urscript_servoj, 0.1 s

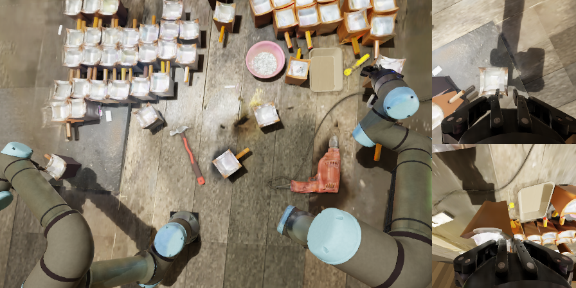R joints 62 -81 114 -163 -83 -10, 646 -456 232, 63 -18 -76, 26 97 -1, 11. L joints 146 -68 82 -105 -91 -3, 252 908 197, 1 0 -100, -86 50 -1, 36. Camera 294 0 1180, 8 13 -99, 1 -99 -13
servoj([1.0890, -1.4129, 1.9867, -2.8524, -1.4430, -0.1659]) # right
rq_move(223) # right
servoj([2.5440, -1.1837, 1.4255, -1.8245, -1.5873, -0.0570]) # left
rq_move(151) # left

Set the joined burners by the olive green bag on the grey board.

servoj([1.2837, -1.4387, 1.8383, -2.6751, -1.4008, -0.2302]) # right
rq_move(255) # right
rq_move(152) # left
